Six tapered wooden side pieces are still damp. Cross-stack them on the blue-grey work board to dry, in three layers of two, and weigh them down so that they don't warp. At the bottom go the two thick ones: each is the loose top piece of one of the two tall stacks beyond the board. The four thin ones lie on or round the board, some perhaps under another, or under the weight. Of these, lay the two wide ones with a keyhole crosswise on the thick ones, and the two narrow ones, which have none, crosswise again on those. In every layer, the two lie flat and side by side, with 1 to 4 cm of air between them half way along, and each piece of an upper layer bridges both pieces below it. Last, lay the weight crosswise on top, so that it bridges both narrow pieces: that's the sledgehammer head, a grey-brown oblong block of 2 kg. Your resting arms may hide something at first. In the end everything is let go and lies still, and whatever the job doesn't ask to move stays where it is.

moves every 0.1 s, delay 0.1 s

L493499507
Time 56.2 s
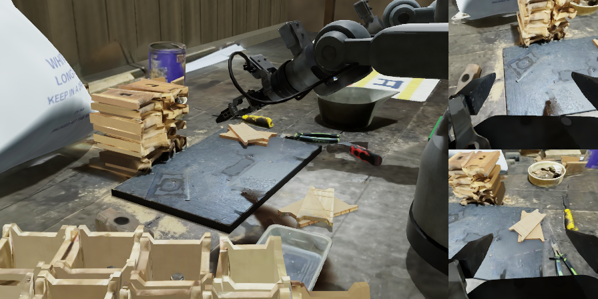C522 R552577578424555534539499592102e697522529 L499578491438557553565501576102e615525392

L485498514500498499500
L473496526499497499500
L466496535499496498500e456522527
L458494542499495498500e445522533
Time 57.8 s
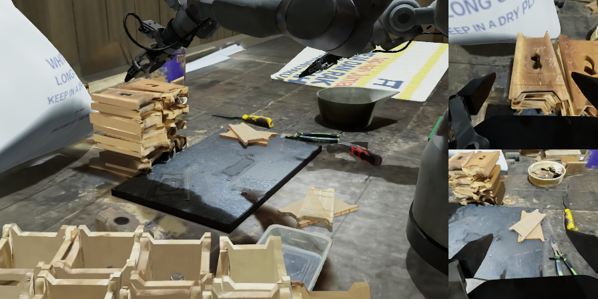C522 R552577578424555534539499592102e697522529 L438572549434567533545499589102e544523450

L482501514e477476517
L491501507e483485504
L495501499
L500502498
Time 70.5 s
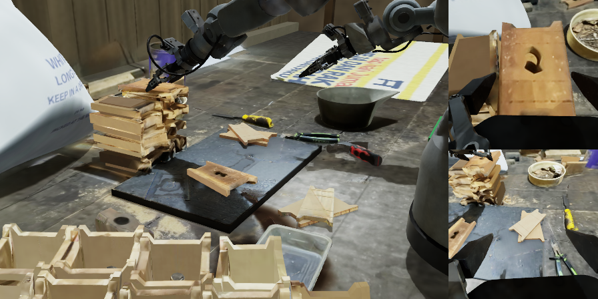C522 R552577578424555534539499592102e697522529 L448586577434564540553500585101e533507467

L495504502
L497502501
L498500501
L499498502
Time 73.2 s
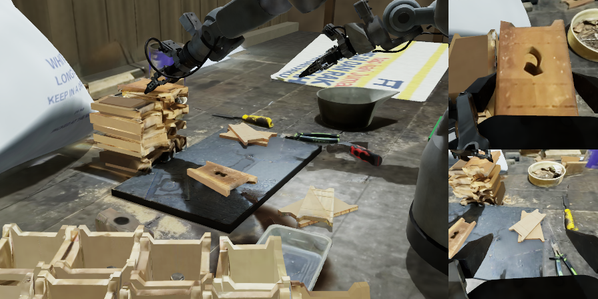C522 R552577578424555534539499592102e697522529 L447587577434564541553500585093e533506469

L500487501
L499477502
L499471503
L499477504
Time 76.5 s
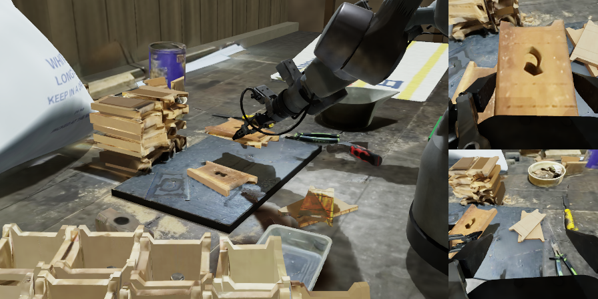C522 R552577578424555534539499592102e697522529 L511613547443563553567499574093e550528423

L508540494e518509508
L505533496
L500523498
L500518498
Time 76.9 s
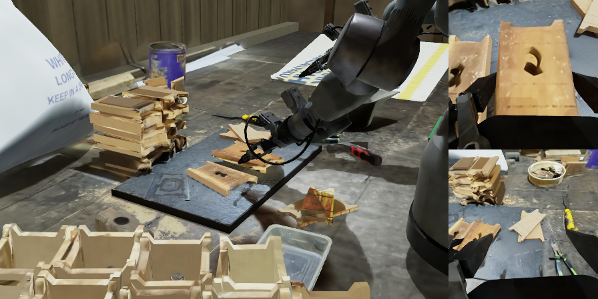C522 R552577578424555534539499592102e697522529 L513627545444564553568500573093e556531426

L501512499
L502507500
L502503501
L503502501
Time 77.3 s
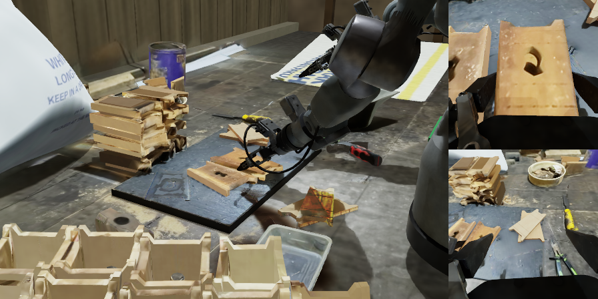C522 R552577578424555534539499592102e697522529 L513631544443564552568500573093e557532428

L503502501
L503502501
L503502501
L503502501
L503502500
L502501500
L502501500
L502501500
L502501500
L502501500
L502501500
L502501499
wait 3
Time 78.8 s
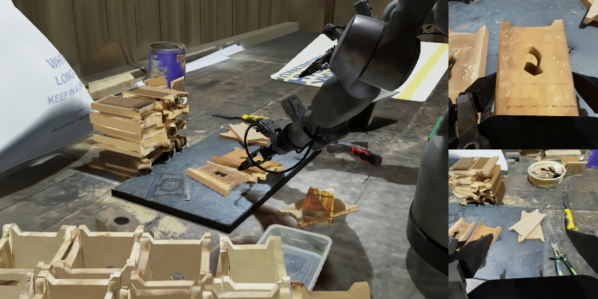C522 R552577578424555534539499592102e696522529 L514631545444563553569500573093e557532428

hold
R496504502498502498500 L500501499500501500514
R492509504496505496500 L500501499500501500509
R484514508493509495500 L499497500500500500507
R480519509491511493500e459523503 L497491501
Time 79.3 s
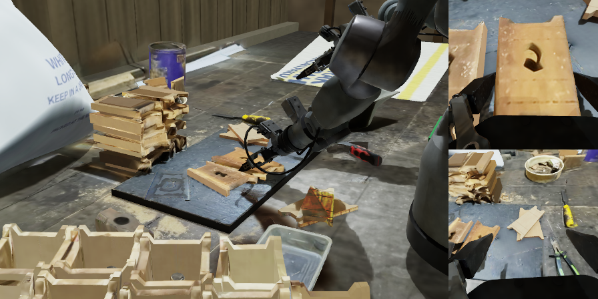C522 R551580580428560535544500590102e691525529 L515632544445564553570500572100e557532428

R475522512490513491500e453521523 L496485501
R473524513490513490500 L496482501
R471525514490513489500 L500479496499503500500
R473526515490513489500e442505549 L505478490497508499500
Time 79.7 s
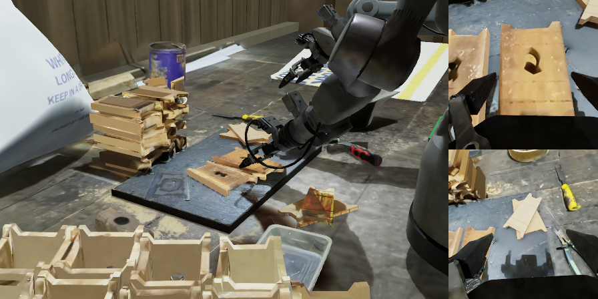C522 R542589584444574537561507579102e673532537 L515628543446565553571501571101e555530424

R472525515490514489500 L511480479494514499500
R473526516490514489500 L518482475493518498500
R472527514488514489500e432499513 L521486471492519498500
R475528516489515488500e431493513 L522488470492520498500
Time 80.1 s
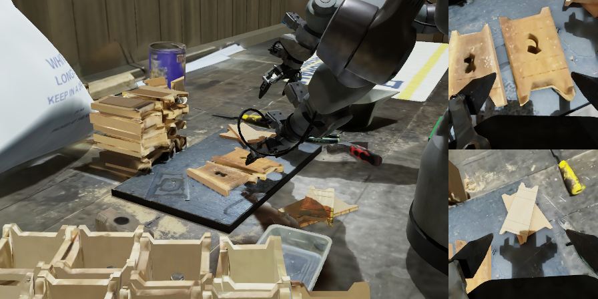C522 R531599588464587533577508563102e648534548 L522624532459573555584505555101e547523411

R475527517489515488500 L522489471492520498500
R474528514488515489500 L520491469492519498500
R480525514490513490500 L521491471493520498500
R485522511492511491500e449472521 L520492469492520498500
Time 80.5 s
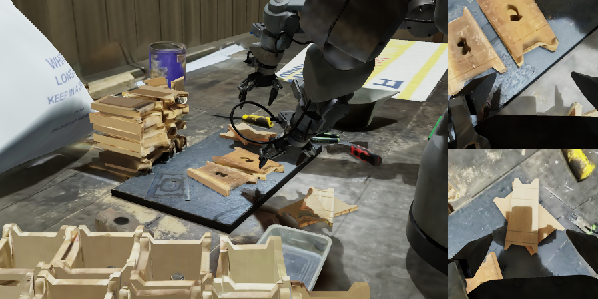C522 R521609593483596524589504546102e621529551 L532622518479581554596507528101e538513400

R491517507494508493500e464474523 L520493468491519499500e485476485
R496511511497506494500 L520492470492519499500
R499507506498503497500 L522493469492520498500
R500503500 L519493469492520498500
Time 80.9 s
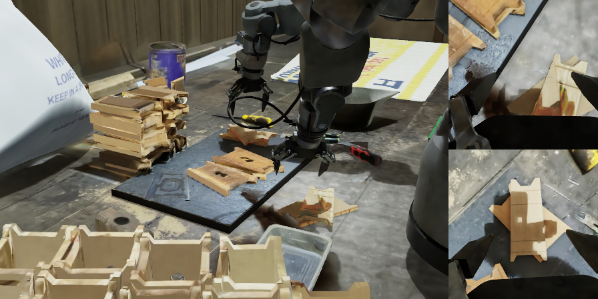C522 R517614596493598518593500536102e607521557 L543622503496589546600505498101e532503394

Re502494513 L515494474493517498500
Re503493517 L512495479494514499500
R501499505 L508496486496510500500
R499499502 L505496492498507500500e489489506
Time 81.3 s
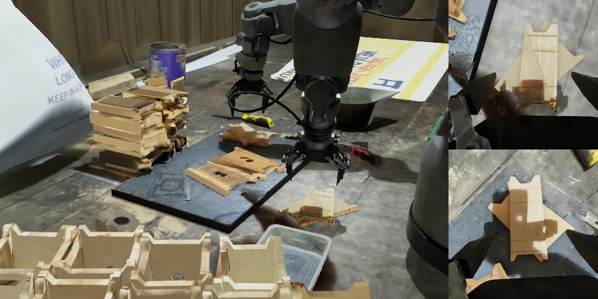C522 R517615596494598517594500535102e606519561 L550621491509593535597500475101e527496393

L501497498499503500500e491492506
Re500496507 L497497503
Re500496507 L497497505
R501499503 L497497505
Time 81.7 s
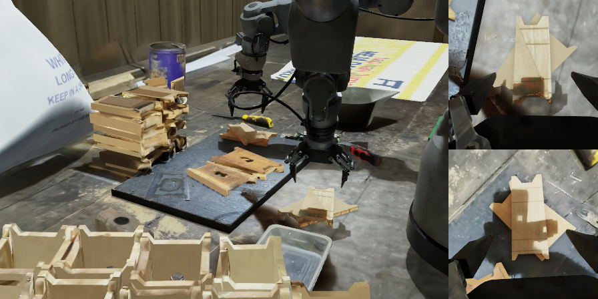C522 R516615595494598517594500535102e606518562 L552621489511594532596499471101e525494394

L497497505
L497498505
L497498504
L498498504
L498498504
L498498503
L498498503
L498499503
L497499503
L497499503
L497499503
L497499503
L497499503
L498499503
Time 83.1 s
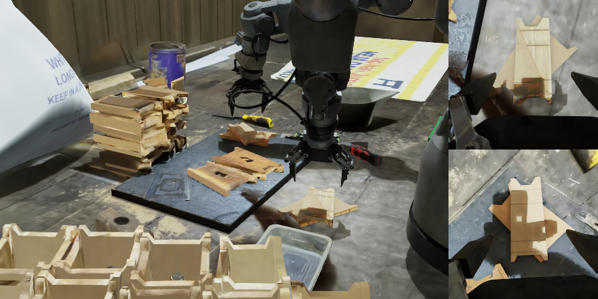C522 R516614596494598517593500536102e607518563 L552620489511594533596499471101e525494394

L499499502
hold
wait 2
R499512502500500500484
R498521503500500500484
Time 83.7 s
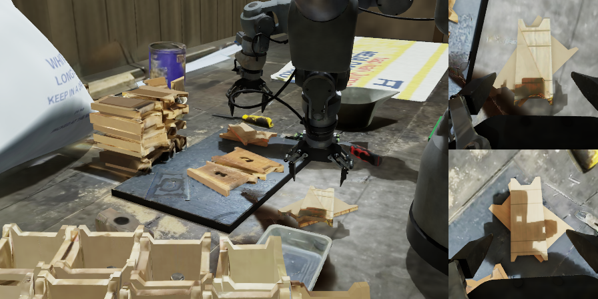C522 R516615596493598517593500536100e606517563 L551620490510594533596500471101e525494394

R501523503500500499488
R501518503e488490504
R501510503e492490507
R502508505
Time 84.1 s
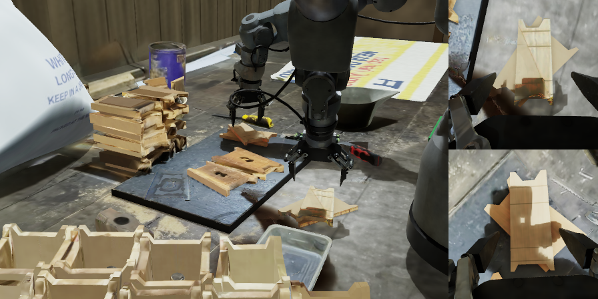C522 R516623596493598516594501535086e602515563 L551620490510594533596500471101e525494394

R501509504
R500509502
R499507501
R499507502
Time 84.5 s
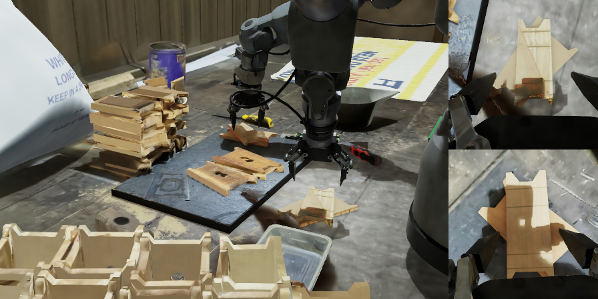C522 R516626597494598517593500536086e600513563 L551620490510594533596500471101e525494394

R500508501e490492501
R500507501e491491502
R501503504
R501500503
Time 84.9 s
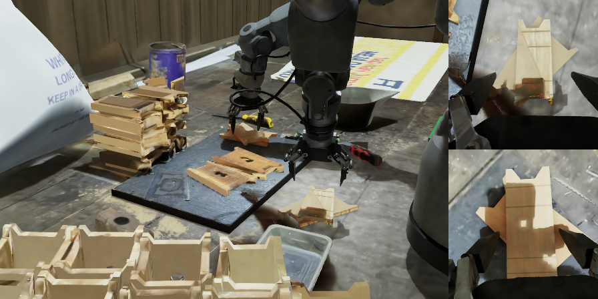C522 R516629598494598517593500536086e598511563 L551620490510594533596500471101e525494394

hold
hold
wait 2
R499500500500500500460
R499500500500500500460
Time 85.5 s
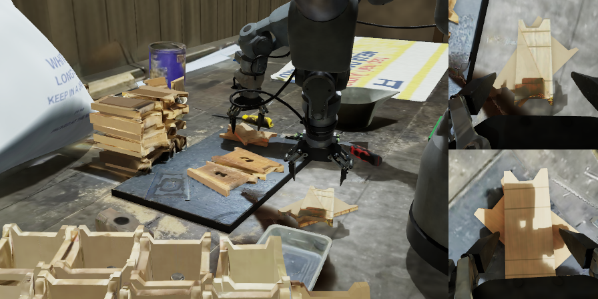C522 R516629598494598517593500536081e597511563 L551620490510594533596500471101e525494394

R500500500500500500460
R500500499500500500460
R500500499500500500460
R500501500500500500460
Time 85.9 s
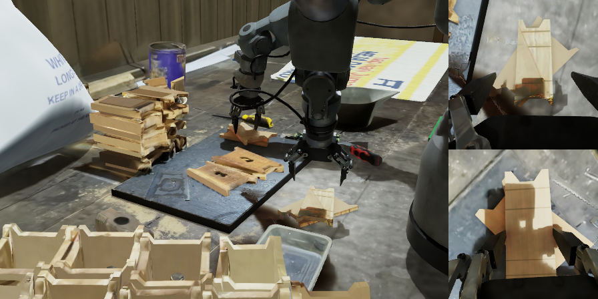C522 R515628598494598517593500536066e597511564 L551620490510594533596500471101e525494394

R501494500
R501488500
R498479499
R497474498
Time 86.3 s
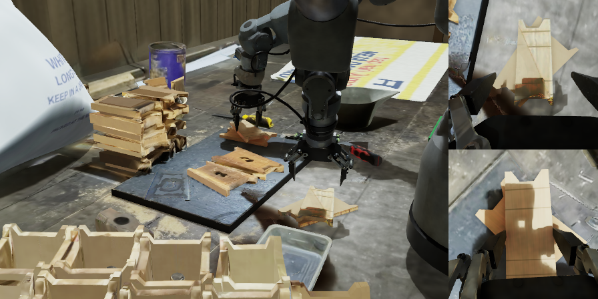C522 R517625598495598517594499535066e600511565 L551620490510594533596500471101e525494394

R496482499
R496493498e501497505
R499500498e498497503
R500500502
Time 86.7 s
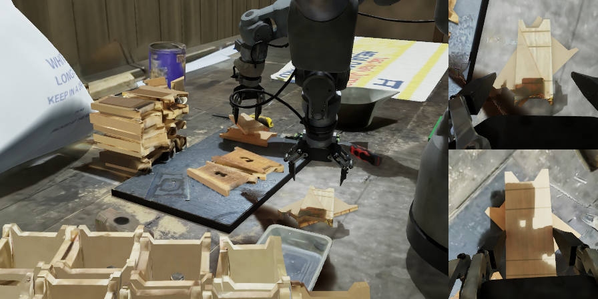C522 R516620597494598517593500536066e603512568 L551620490510594533596500471101e525494394

R499499502
hold
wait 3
R505501492500496500490
R509501484500493500490
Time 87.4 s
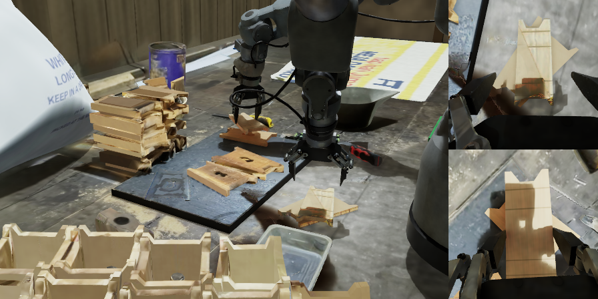C522 R516620598494598517593500536066e604512569 L551620490510594533596500471101e525494394

R517503470500486499490
R521502460500481500490
R525502451500478500490e541507516
R528502447499476500490e538501518
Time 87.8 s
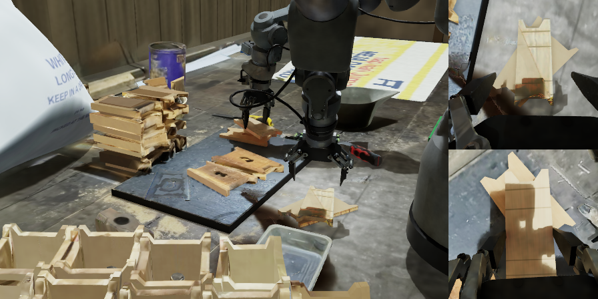C522 R524621587491598516585499553066e615516572 L551620490510594533596500471101e525494394

R528502445499474501490
R529503444499474501490
R526506450499478500490
R522507456499481500490e510492512
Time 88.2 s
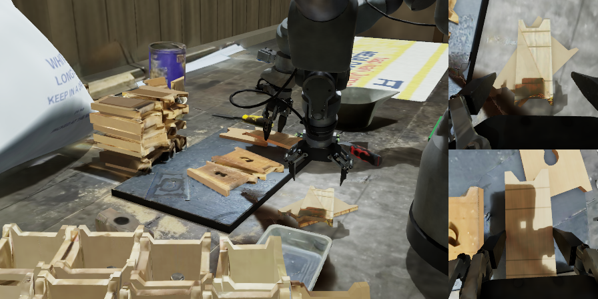C522 R536622568486598512562499578066e628516578 L551620490510594533596500471101e525494394

R515512471500487500490e500490511
R510516483501491500490
R504516493500496500490
R503516497
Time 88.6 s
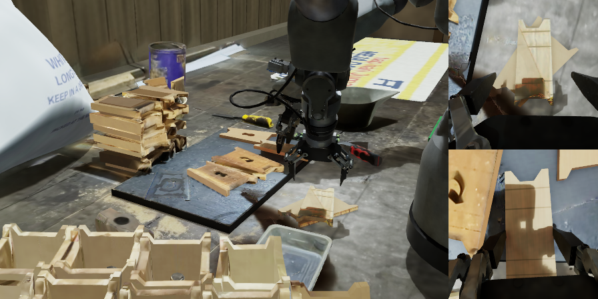C522 R541627558484598509548500588066e630514580 L551620490510594533596500471101e525494394

R501512500e489494504
R501508499e488491506
R499502502
hold
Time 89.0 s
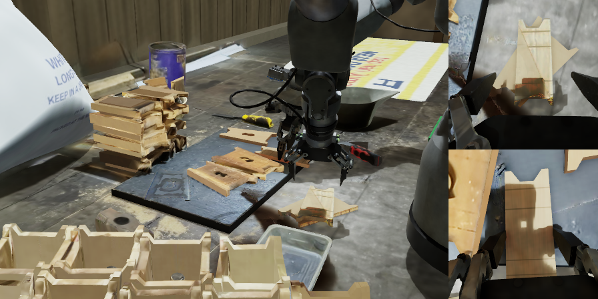C522 R542631557484598509548500588066e627513581 L551620490510594533596500471101e525494394

hold
hold
hold
R500500499500500500514
R500500499500500500514
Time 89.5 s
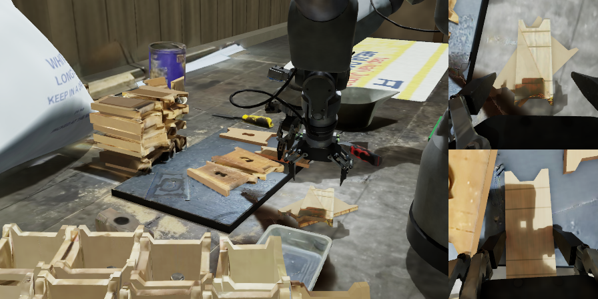C522 R542631557484598509548500588066e627512581 L551620490510594533596500471101e525494394

R500500499500500500512
hold
hold
hold
